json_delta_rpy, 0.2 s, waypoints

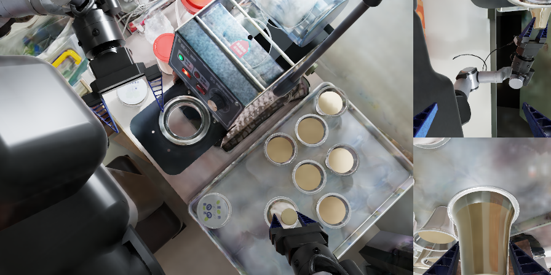R 302 -377 134, 23 35 -91, -83 55 0, 56. L 179 15 314, -26 -93 -25, 96 -27 -1, 102. Camera 191 -191 951, 11 13 -99, 76 -65 0

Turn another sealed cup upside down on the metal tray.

{"right": {"position": {"x": 2.2, "y": -3.5, "z": -54.3}, "rotation": {"roll": 0.0, "pitch": 0.2, "yaw": -0.7}, "grip": 0.52}, "left": {"position": {"x": -0.3, "y": 0.1, "z": -0.2}, "rotation": {"roll": 0.6, "pitch": 0.0, "yaw": -0.1}, "grip": 1.00}}
